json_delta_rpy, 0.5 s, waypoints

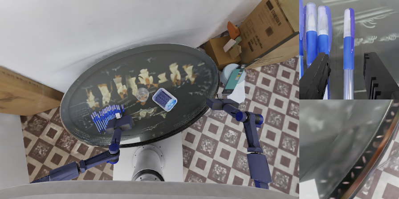R 427 -436 74, 50 -2 -86, 0 -100 2, 81. L 313 187 49, 68 6 -73, 24 -96 14, 22. Base. Head 0 76. Camera 217 0 932, 22 0 -97, 2 -100 0

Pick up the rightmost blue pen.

{"right": {"position": {"x": -0.1, "y": 0.0, "z": -0.1}}, "left": {"position": {"x": 7.7, "y": -6.1, "z": -19.2}, "rotation": {"roll": 0.6, "pitch": -2.0, "yaw": -0.1}, "grip": 0.23}, "base": {"forward": -0.1, "left": 0.0, "turn_left": 0.0}, "head": {"pan": 0.0, "tilt": -0.2}}
